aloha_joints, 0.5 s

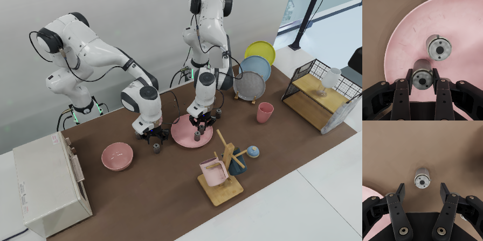R joints 16 8 7 -120 -1 127 58, 511 -172 86, 0 0 -100, -53 -85 -1, 62. L joints -22 18 -15 -111 6 130 -5, 525 88 49, 0 -1 -100, -52 -85 1, 32. Camera 1169 -395 1100, -55 31 -78, 49 87 0
[-0.382, 0.316, -0.269, -1.938, 0.099, 2.263, -0.084, 0.37, 0.286, 0.139, 0.127, -2.093, -0.018, 2.219, 1.005, 0.71]

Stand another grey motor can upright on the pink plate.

[-0.378, 0.315, -0.273, -1.937, 0.100, 2.255, -0.082, 0.00, 0.286, 0.139, 0.127, -2.093, -0.018, 2.219, 1.005, 0.71]
